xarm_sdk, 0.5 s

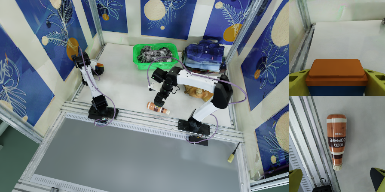R 93 -69 152, 4 19 -98, 97 -23 -1, 92. L 411 493 39, 97 -16 -20, -16 -99 2, 63. Camera -502 -85 981, 58 12 -81, 20 -98 0
right.set_servo_cartesian([92.9, -69.0, 151.9, -179.7, -11.2, 76.6])
right.set_gripper_position(839)
left.set_servo_cartesian([411.0, 493.4, 38.8, 174.6, -78.5, -3.8])
left.set_gripper_position(580)

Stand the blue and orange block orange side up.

right.set_servo_cartesian([92.9, -69.1, 151.9, -179.7, -11.2, 76.6])
right.set_gripper_position(841)
left.set_servo_cartesian([415.0, 492.6, 43.8, 172.5, -80.3, -3.2])
left.set_gripper_position(206)
